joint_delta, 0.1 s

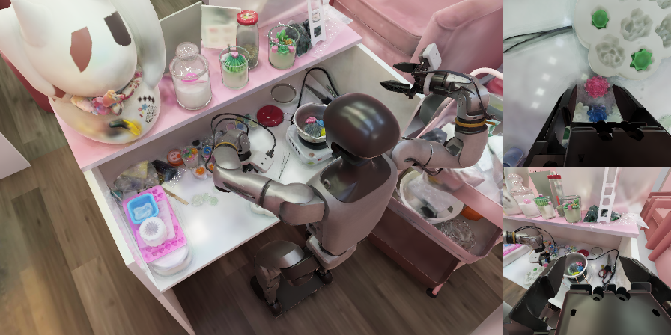R joints 40 -62 -106 -23 82 74 49, 165 -280 331, 88 36 -31, 36 -93 -5, 82. L joints -83 43 -100 28 -12 -33 -69, 259 93 16, -27 -13 -95, -46 89 1, 52. Camera -235 423 1005, 45 -30 -84, -55 -84 1

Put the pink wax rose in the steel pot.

L500500500499501500500497
